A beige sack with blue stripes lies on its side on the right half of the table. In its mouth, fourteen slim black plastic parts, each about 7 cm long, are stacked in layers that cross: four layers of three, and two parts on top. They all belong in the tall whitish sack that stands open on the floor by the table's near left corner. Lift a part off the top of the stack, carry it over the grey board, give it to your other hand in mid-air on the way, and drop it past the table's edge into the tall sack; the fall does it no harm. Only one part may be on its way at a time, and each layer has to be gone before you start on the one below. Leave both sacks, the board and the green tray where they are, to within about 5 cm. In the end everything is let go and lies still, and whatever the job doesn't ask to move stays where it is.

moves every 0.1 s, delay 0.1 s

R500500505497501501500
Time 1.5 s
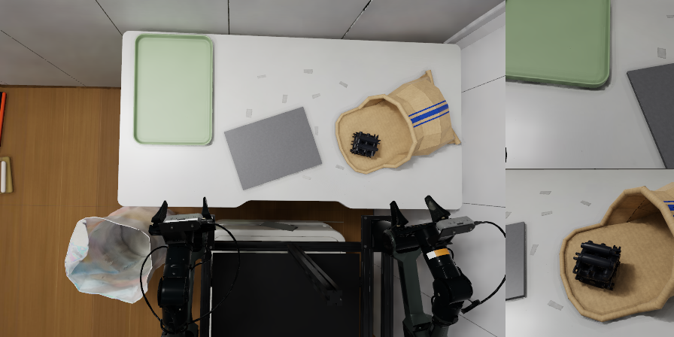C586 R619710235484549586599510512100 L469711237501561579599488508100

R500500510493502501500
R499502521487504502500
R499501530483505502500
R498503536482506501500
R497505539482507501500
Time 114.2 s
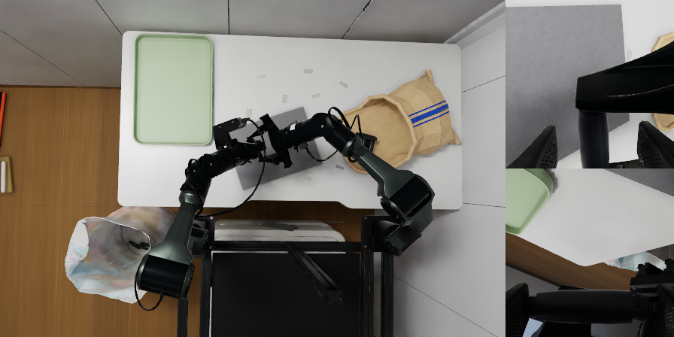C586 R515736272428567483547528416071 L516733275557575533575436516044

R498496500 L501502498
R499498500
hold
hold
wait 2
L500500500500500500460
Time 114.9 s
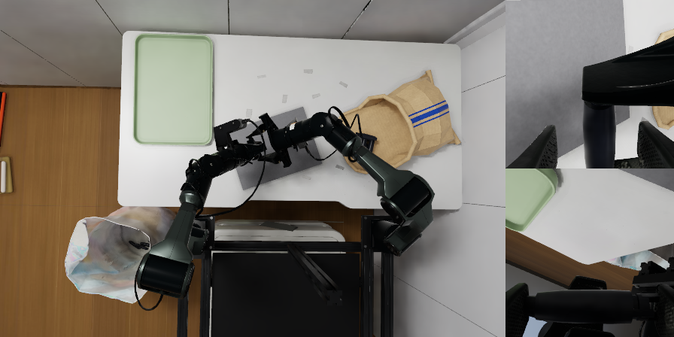C586 R515735272427567483546529416071 L516734274558575532575436517044

L500500500500500500460
L500500500500500500472
L500500500500500500488
L500500500500500500488
L500500500500500500488
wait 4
R502500500499500500530 L495499498
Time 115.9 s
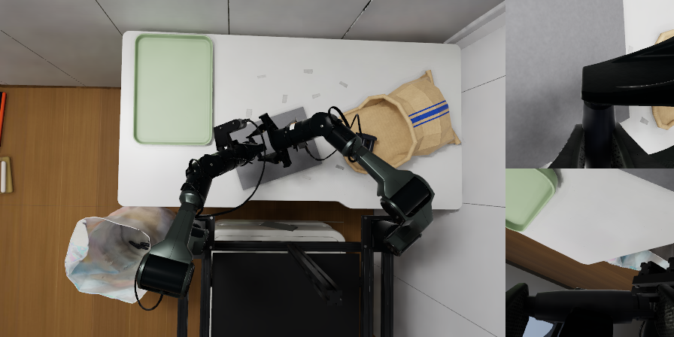C586 R515735272427567483546529416071 L516734274558575532574435517014

R504500501499500500530 L489499496
R509500502499500500524 L478500494
R514501506500501500505 L469499493
R521503508 L463499493
R525504507 L461500495500501500490
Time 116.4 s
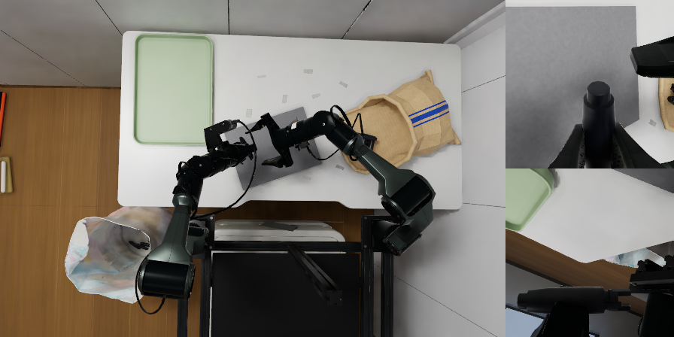C586 R517735273427566481547528416099 L508735273557575533574436519014

R528503506 L460501495499500501490
R528503505502499499500 L459502495497499502490
R529503504503498498500 L459504494496497503490
R529504504504498497500 L459504495495496504490
R531506503506496494500 L459503496495495504490
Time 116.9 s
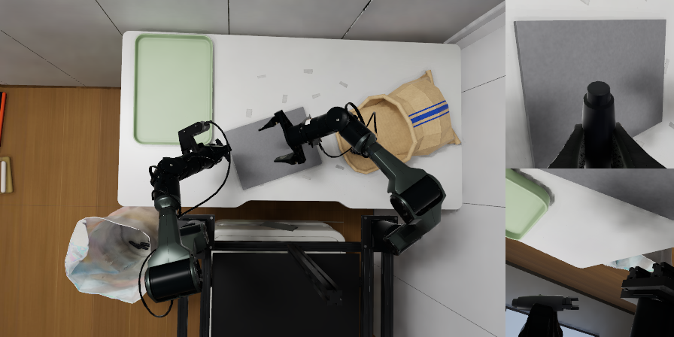C586 R527737275428567482547528416099 L491737272554578533575438524014

R532507503507495493500 L458503496494494504490
R532508502508494491500 L458503494494493504490
R533508502508494491500 L457503493494492505490
R533508503508494490500 L458503492493492505490
R533508503509494490500 L458504491493492505490
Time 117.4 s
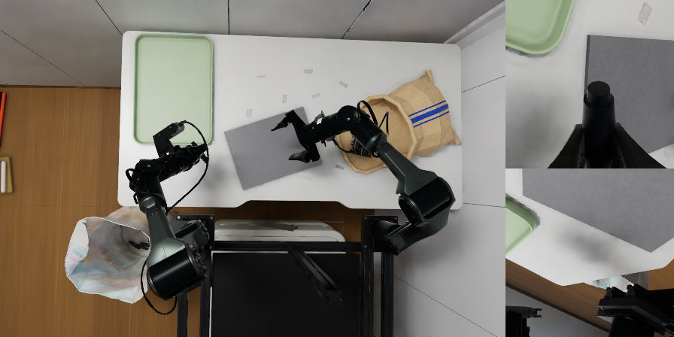C586 R537739276435574483555530422099 L474739271545583532576446536014

R533508503509493490500 L458504489493491504490
R533508503509493490500 L458504487493491504490
R533508503509493490500 L458504486493491504490
R534508503508494489500 L459504485492491505490
R534509503508494489500 L459504483492491505490
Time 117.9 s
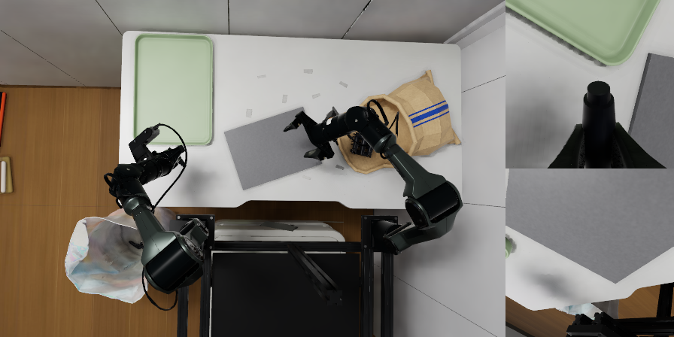C586 R548741277446583485565530430099 L456742267535589529574455549014

R534508503508494490500 L460504481493491505490
R534508503509493490500 L461504479493491504490
R533508503509493490500 L461504478493491504490
R533508504509493490500 L462504477493491505490
R533508505510494490500 L462505476493491505490
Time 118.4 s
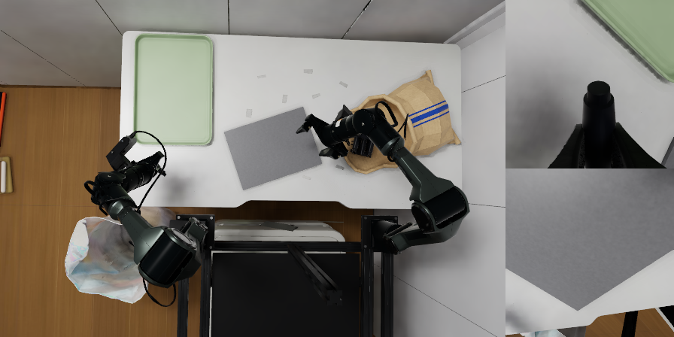C586 R561744278459591489575527440099 L439745258524594524570466563014

R533507506510494490500 L463505474493490505490
R533507507510494490500 L462505473493490506490
R533507508510494490500 L462504471493490506490
R533507508511494490500 L463504470493490506490
R533507508511493490500 L464504469493489507490
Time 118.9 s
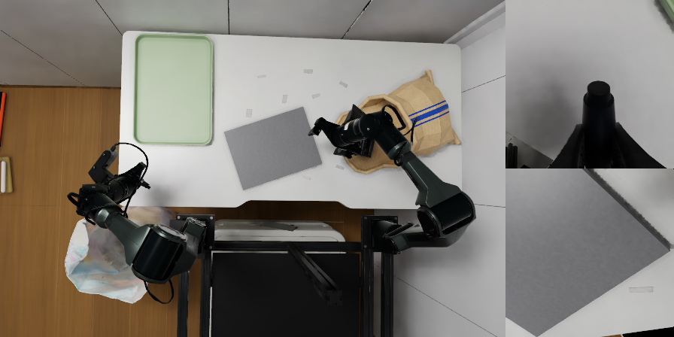C586 R572746278471596494583522449099 L426747247517597518563475574014

R533507508511493490500 L465505468493489507490
R533507508510493490500 L466505466493490507490
R533506508510493491500 L467504465493490507490
R532506508510493491500 L468504463493490507490
R532506508511493490500 L469503463493490506490
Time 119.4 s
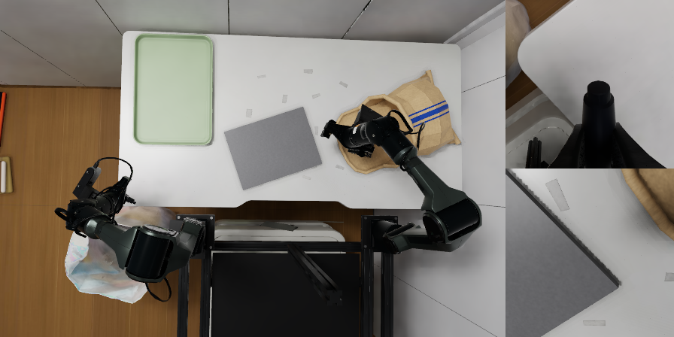C586 R583748279482598501589517457099 L416750236509599511555486582014

R532506508511493490500 L471503461492490506490
R532507508511493490500 L472503461492490507490
R531507508510493491500 L473503460493489507490
R530508508510493491500 L474503459493489507490
R530508508510492491500 L475503458493490507490
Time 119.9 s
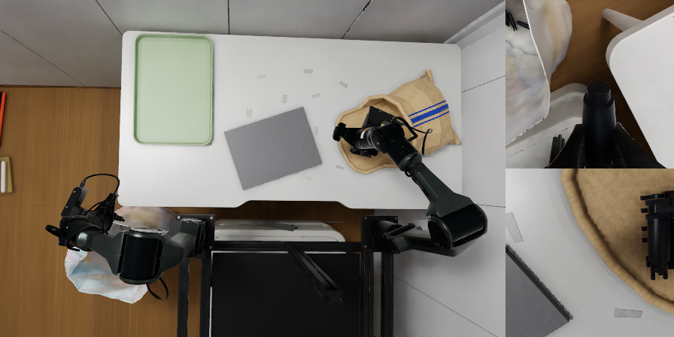C586 R595752281495599510594508467099 L405753220501600502543498590014

R530509508511492490500 L476503457492490507490
R529509508510493491500 L477502456493490507490
R528510508509494492500 L478502456493491507490
R527510508508495494500 L480501457494492506490
R524509507507496496500 L482501460495494505490
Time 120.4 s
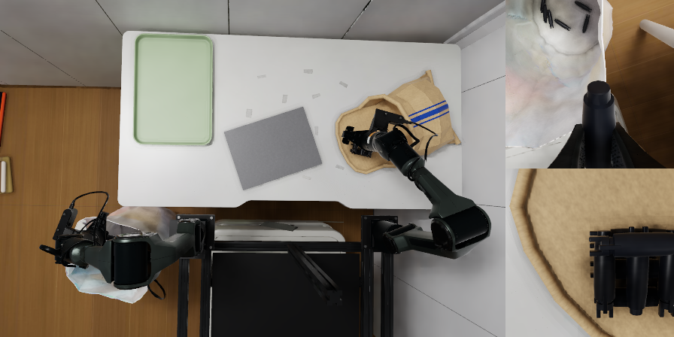C586 R606756282505598519597500475099 L398756204494600493532508594014

R518506506506497497500 L485499469496495504490
R513504505504497498500 L487499473497497503490
R510503504503497499500 L489499476498498503490
R509504503503498499500 L490498478498499503490
R508504502503498499500 L490498481498499503490
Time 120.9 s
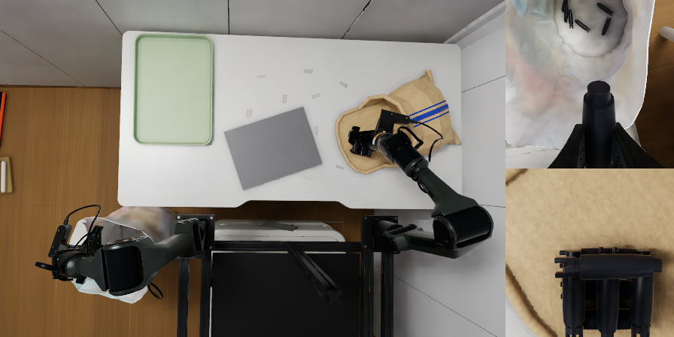C586 R610758283506597522597499476099 L395757195493599491528511596014

R507504502502498499500 L491497484498499503490
R506503502502498499500 L492497487
R506503502502498499500 L492497488
R506504502502497499500 L492497487
R506504501501497499500 L492497486
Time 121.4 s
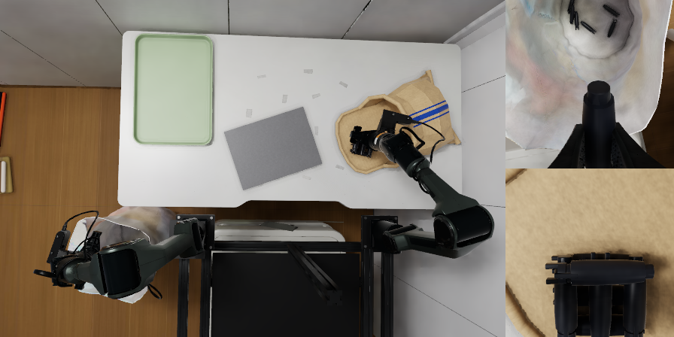C586 R612759284507597523597499476099 L394758191492599490527512596014

R506505501501497499500 L492497486
R505504500 L493497489
R504504500 L494496492
R503504500 L495496494
R502504500 L495496495
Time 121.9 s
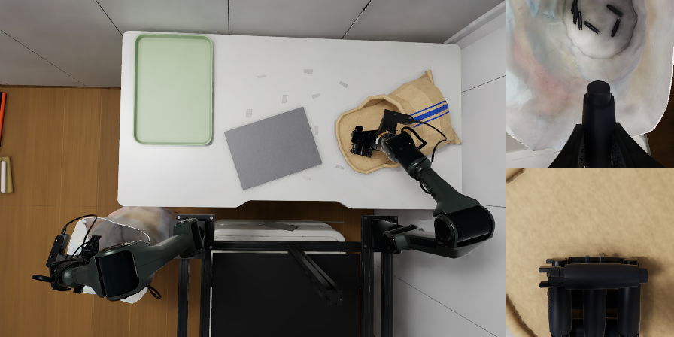C586 R613759284507597524597499476099 L393758188492599490528512595014

R502504500 L495496495
R502504500 L495496495
R502503500 L495496496
R502502500 L497497497
L498498498
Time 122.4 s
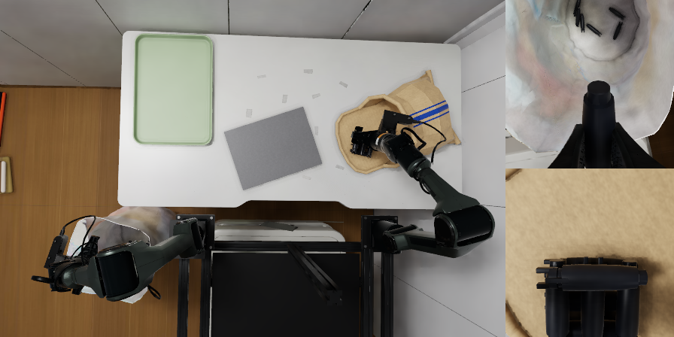C586 R613760284507597524597499478099 L392758187490599489527513595014

hold
hold
hold
hold
R500503501 L500500500500500500532
R500507502 L500500500500500500532
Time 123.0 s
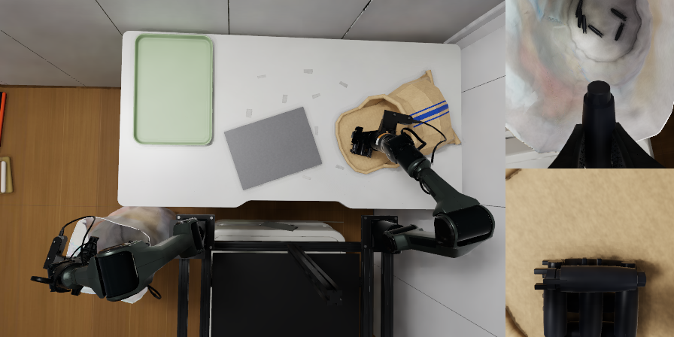C586 R614760284507597525598499478099 L391757187490599489527513595021

R501510503 L500500500500500500523
R501511503 L500500500500500500505
R500510503
R500509503
R500507503
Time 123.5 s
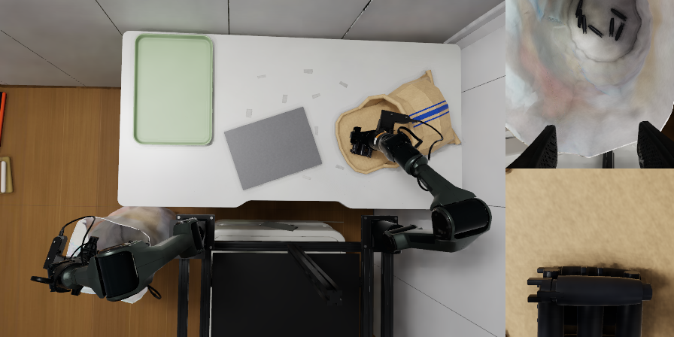C586 R614764285507597524598498480099 L391757187490599489527513595044

R500507502
R500508502
R501506502
R501503501
R500501501
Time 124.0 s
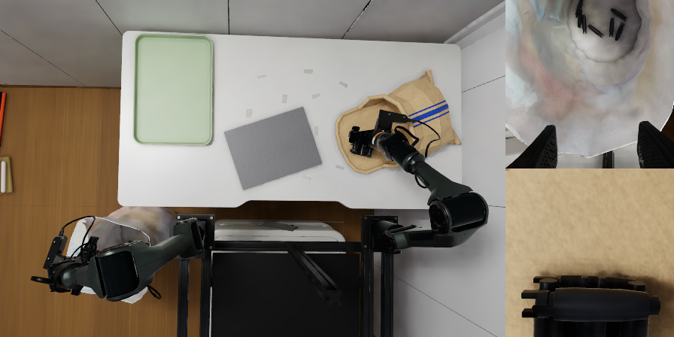C586 R614767286507597524598498480099 L391757187490599489527513595044

hold
hold
hold
hold
R500500500500501500460 L502499507
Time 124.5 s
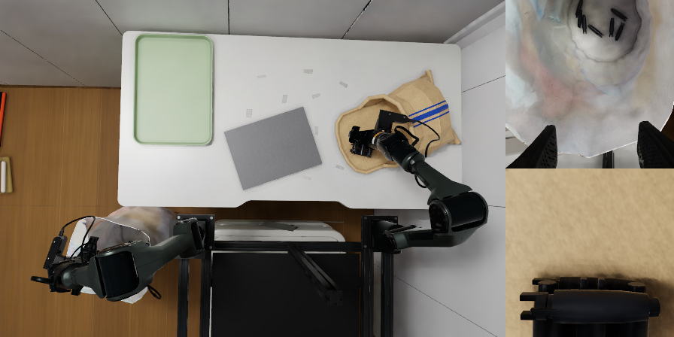C586 R614767286507597524598498479099 L391757187490599489527513595044

R500500500500500500460 L504498515
R500500500500500500460 L508495527501501499500
R500500500500500500460 L513495537502503498500
R500500500500500500460 L517495542503504496500
R500500500500500500460 L519495544504505495500
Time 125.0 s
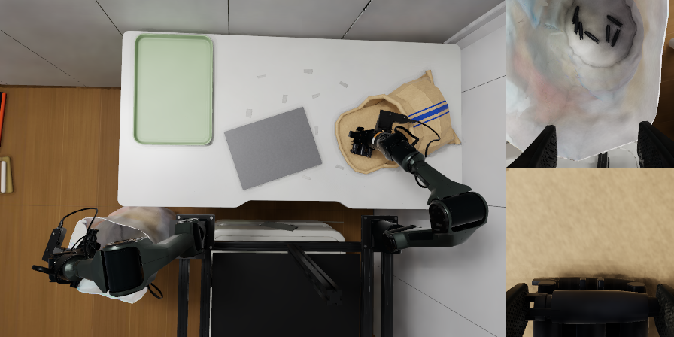C586 R614767286507597524598499478071 L391755195488599489528514595044

R500495500 L521495545505506494500
R500491500 L523495545507506493500
R499482500 L524495544507507492500
R497473500 L525495544507508492500
R491468501 L527495544507509492500
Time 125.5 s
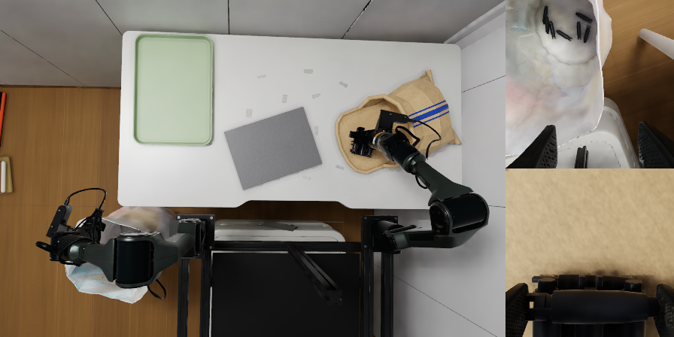C586 R614766286507597524598498479071 L397752211493600496537506593044

R485467500500501502490 L528495543508510492500
R478471499498502504490 L529494542508510492500
R474474497497503506490 L530494541507510492500
R470479496495505508490 L532494540507510492500
R468482495494506509490 L533494539507510492500
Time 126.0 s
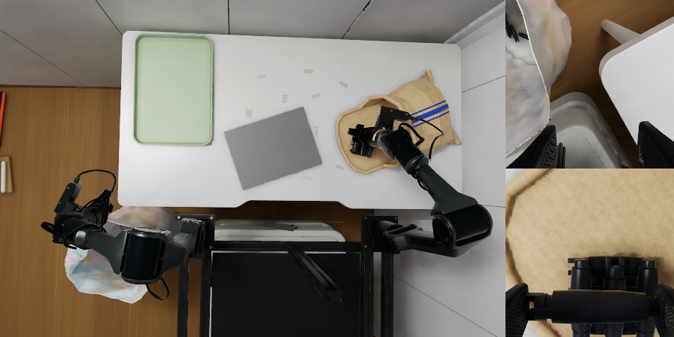C586 R607755285504598521597501475071 L406748229500600506549494587044

R466485494493506510490 L534493538507510492500
R465488493492507511490 L535493537507510492500
R465490493491507511490 L537493535507510491500
R465491493491507511490 L539493534507510491500
R465490493491507511490 L540492532507510492500
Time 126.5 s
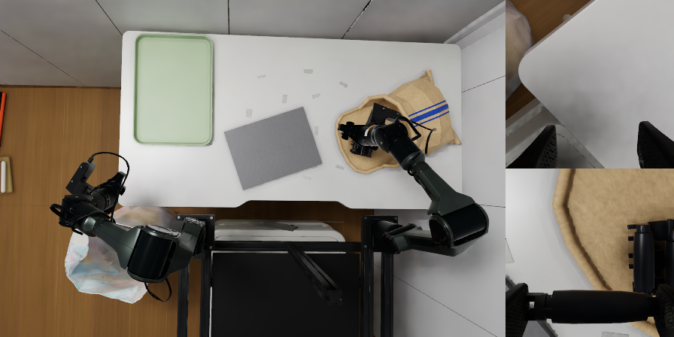C586 R595752284494599513594510468071 L415745242508599514558484580044

R465490493491507511490 L541492531507510492500
R464490493491507511490 L543492529507510492500
R464490492490507511490 L544492528507510492500
R464490492490507511490 L545492526507511491500
R464489492490507511490 L545492525507511491500
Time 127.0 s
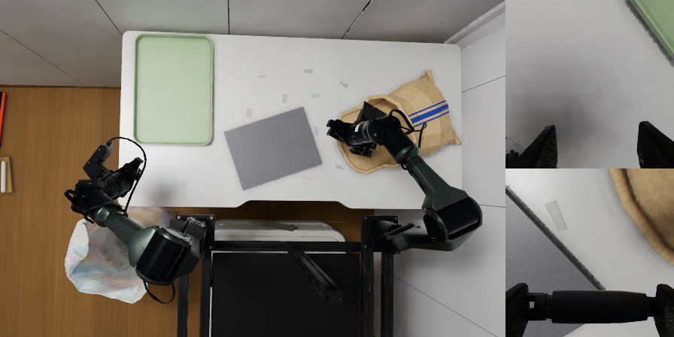C586 R582749282481598503588519457071 L429741254517596521566473570044

R463489492491507511490 L546492523507511492500
R463489492491507511490 L547492521507510492500
R463489492491507512490 L549491518506510492500
R464489492490507512490 L549491517506510492500
R464488492490507512490 L550491514506510491500
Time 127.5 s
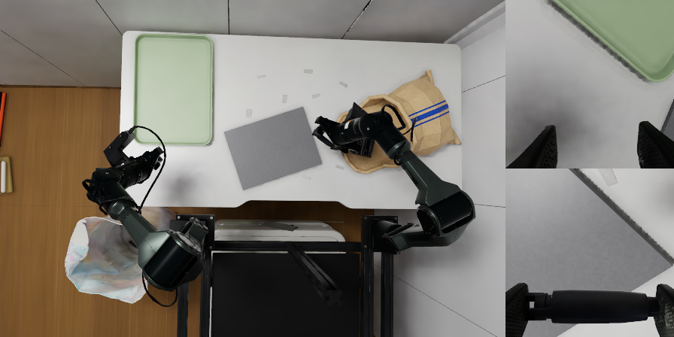C586 R569747280468594495580525446071 L444737264527592527573462557044

R463488492490507511490 L550492513506510491500
R463487492491507511490 L551492511506510491500
R463487492491506512490 L551492509506510492500
R463487492491506512490 L550491507506510492500
R463487493490506512490 L550492506506510492500
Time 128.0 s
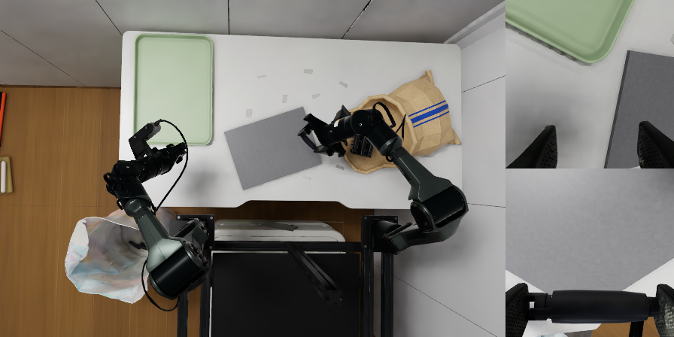C586 R556744278454588489571529435071 L462734269538587530576452544044

R463486492490507512490 L549492506507510492500
R463486492490507512490 L549492505507509493500
R463485492491506512490 L548492504507509493500
R462485494491506512490 L548492502507509494500
R462485495492507512490 L547493501505508494500
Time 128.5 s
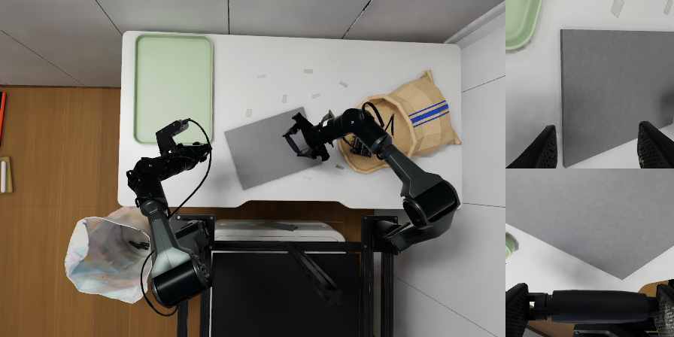C586 R543742276441579484560529426071 L481730271550581532576442528044

R462485495492507512490 L547493500505507494500
R463485496493506511490 L547493498503505495500
R463485496494506510490 L547493497503503496500
R463485496495505508490 L546496498501502496500
R465485497497503507490 L542500498500501497500
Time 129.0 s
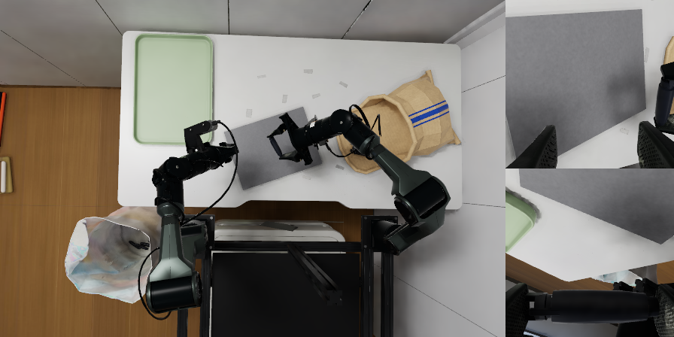C586 R528739273431570482549528418071 L501727271557576532576437516044

R474487498498502505490 L530501498
R478488498499501504490 L524507500
R480489498499501503490 L520511502
R481489499499501503490 L519514502
R483489499 L516514501
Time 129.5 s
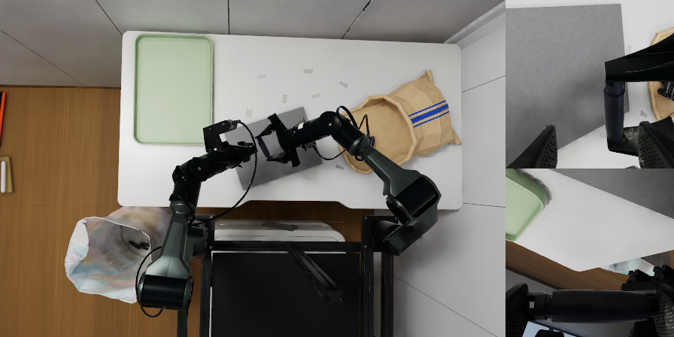C586 R521737273429568482548528417071 L510728273557575532575436515044

R487490499 L513512500
R489491499 L510511499
R490491499 L508511499
R490492499 L508512498
R491492499 L508512498
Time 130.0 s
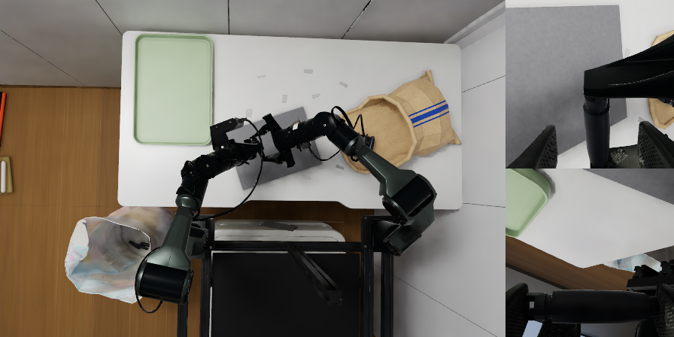C586 R517737272428567482547528416071 L514730274557575533575436516044

R491492499 L508512498
R493492500 L506510498
R494492500 L504508496
R495493500 L502506495
R496494500 L502506495
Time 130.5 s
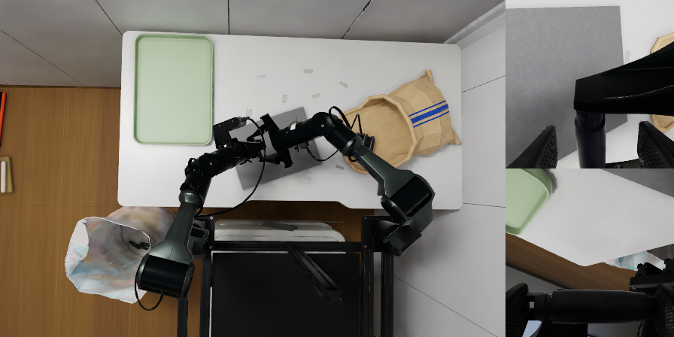C586 R516736272428567482547528416071 L516732275558575533575435516044

R496494500 L502506495
R496494500 L502506495
R497494500 L502504496
R498496499 L501502497
R499497499 L501501498
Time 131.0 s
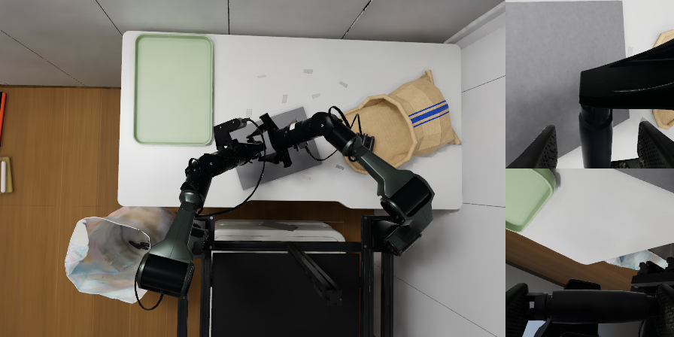C586 R515735272427567482547529416071 L516734274558575531575436516044

R499498499
R499498500
hold
hold
hold
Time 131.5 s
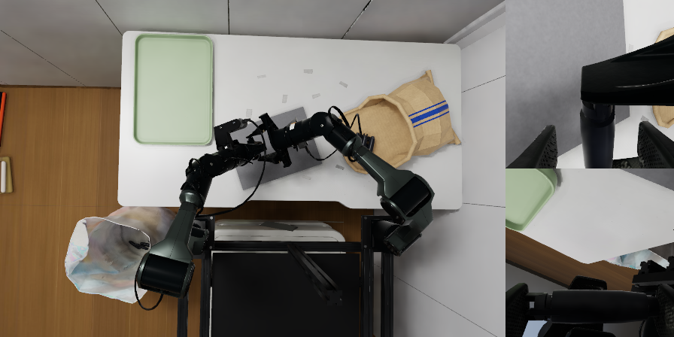C586 R515735272427566483546529416071 L516734274558575531575436517044

hold
L500500500500500500460
L500500501500500500460
L500500501500499500472
L500500500500500500487
L500499500501500500487
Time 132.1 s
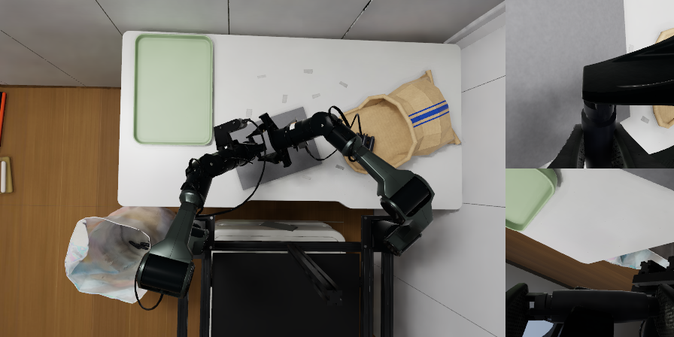C586 R515735272427566483546529416071 L516734274558575531575436517014

L500500500500500500487
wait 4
R502500500500500500530 L495499498
R504500501500500500530 L489499496
R509501502500500500524 L477499494
R513502504 L468499493
R520503506 L463501493
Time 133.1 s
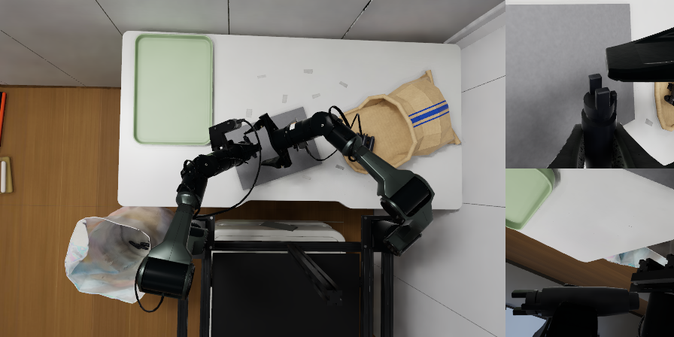C586 R515735272427566482547528416099 L512734274557575532575436518015

R524504506 L461502493500501500490
R527504505 L459503494499499501490
R527505505501501499500 L459503494498498502490
R528506504501502498500 L459504494496497503490
R528506503501503497500 L459504493495496503490
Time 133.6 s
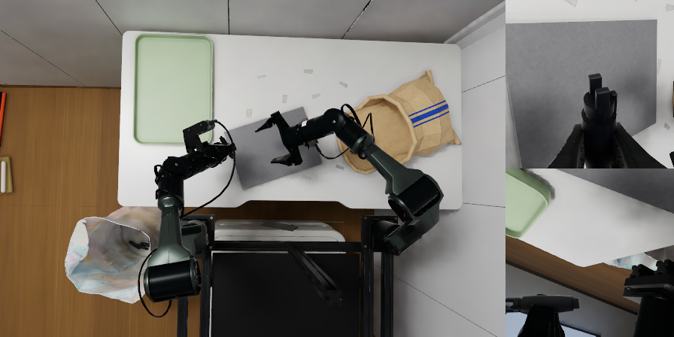C586 R524736274427566482546527415099 L494736273555577534575437522015

R528507503500504495500 L459504494494495504490
R528508504500505494500 L458504495494494504490
R530509504500507492500 L458504494493493504490
R531510504500508491500 L458504492493492504490
R531511505500509491500 L458504490492492504490
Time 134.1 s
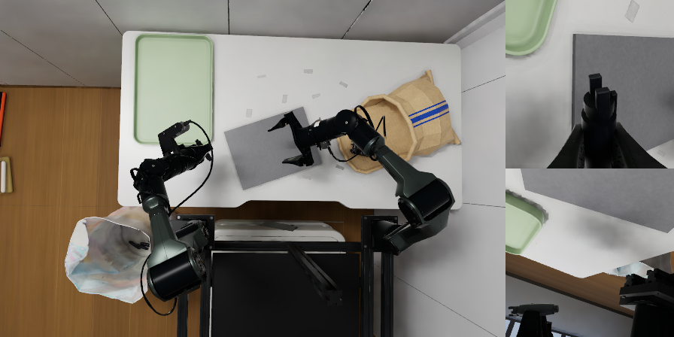C586 R535738274431571485542522412099 L475738271546583533576445534015

R531511506500509491500 L458505489492492504490
R531512506500509491500 L458505488492491504490
R531511506501509490500 L458505487492491504490
R531511506501509490500 L459505485492491504490
R531511506500509490500 L459505484492491504490
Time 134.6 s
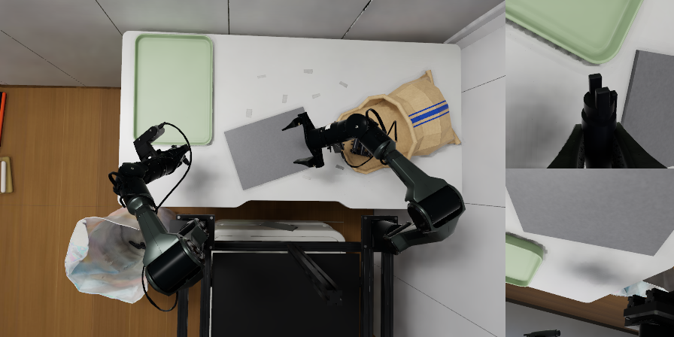C586 R545741275437577490534516407099 L458741267536589530574454548015

R532511506500509491500 L460505482492491504490
R532511506500509491500 L460505481493491504490
R532511505500509490500 L461505479493491504490
R531511505500509490500 L461505477492491504490
R532511505500509490500 L462505476492491504490
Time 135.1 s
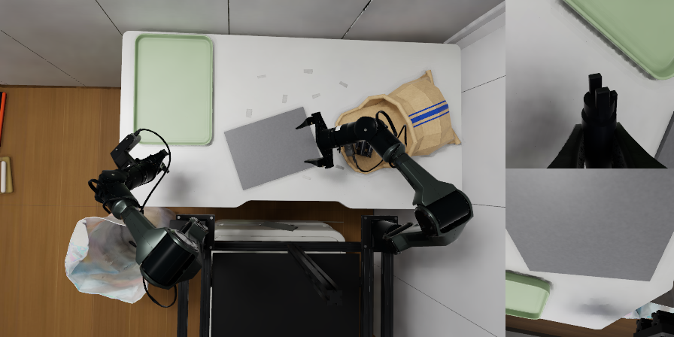C586 R554744276444583494526510404099 L444744261527593526571462560015

R532511505501508490500 L462505474492490505490
R532511505501508490500 L463506472493490505490
R532511505500508491500 L463506472493490505490
R532511505500509491500 L463506471493490505490
R532510504500509491500 L463505470493490506490
